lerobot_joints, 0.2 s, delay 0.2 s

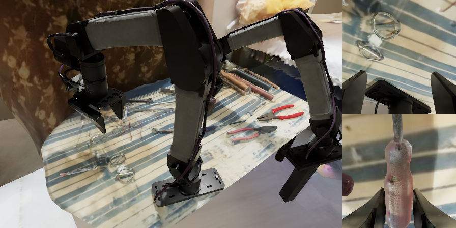R joints 30 124 94 -44 6 20, 391 -14 19, 29 4 -95, 15 -99 0, 26. L joints 45 88 75 -70 0 1, 185 414 140, 11 10 -99, 69 -72 0, 66. Camera -286 367 523, 75 -22 -63, -28 -96 0
{"right_j1.pos": 29.9, "right_j2.pos": 124.0, "right_j3.pos": 94.2, "right_j4.pos": -43.8, "right_j5.pos": 6.2, "right_j6.pos": 20.2, "right_grip.pos": 30, "left_j1.pos": 45.1, "left_j2.pos": 87.6, "left_j3.pos": 75.3, "left_j4.pos": -69.5, "left_j5.pos": 0.4, "left_j6.pos": 1.0, "left_grip.pos": 75}

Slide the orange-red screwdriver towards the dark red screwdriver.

{"right_j1.pos": 29.6, "right_j2.pos": 122.9, "right_j3.pos": 92.3, "right_j4.pos": -42.0, "right_j5.pos": 7.7, "right_j6.pos": 21.5, "right_grip.pos": 48, "left_j1.pos": 45.1, "left_j2.pos": 87.6, "left_j3.pos": 75.3, "left_j4.pos": -69.5, "left_j5.pos": 0.4, "left_j6.pos": 1.0, "left_grip.pos": 76}
